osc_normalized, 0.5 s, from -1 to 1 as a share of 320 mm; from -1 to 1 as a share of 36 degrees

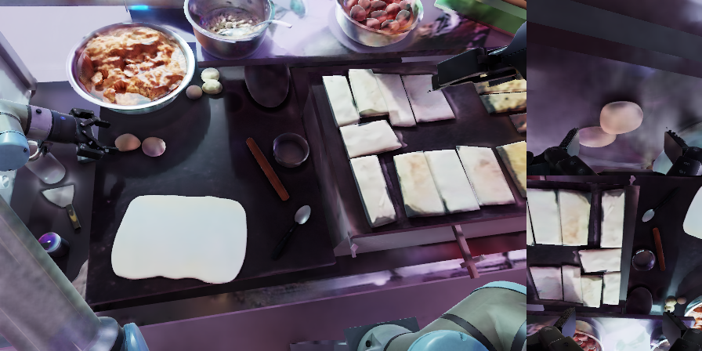R 376 -362 713, 45 1 -89, -2 100 0, 88. L 658 280 228, 18 -69 -70, 97 24 0, 88. Camera 89 2 1056, 43 -14 -89, -15 -99 8

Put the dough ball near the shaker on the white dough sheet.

[0.000, 0.000, 0.000, 0.000, 0.000, 0.000, -1.00, 0.014, -0.050, -0.054, 0.035, 0.010, 0.000, -0.59]
